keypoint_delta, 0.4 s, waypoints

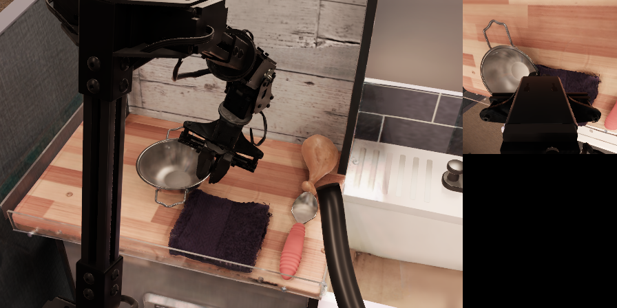R -26 505 542, -31 95 5, 92 32 -22, 6. Camera 560, 0 66 75, 100 0 0

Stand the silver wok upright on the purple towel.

R534498456506502502496498504
